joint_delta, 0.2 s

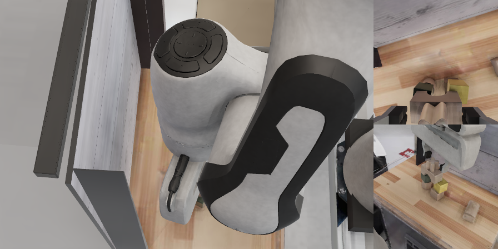R joints -20 1 29 -172 23 169 46, 285 28 107, -6 7 -100, -26 -96 -6, 55. Camera 285 271 833, 3 -38 -92, -100 -8 0

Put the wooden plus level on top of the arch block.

R502482503498513484493501
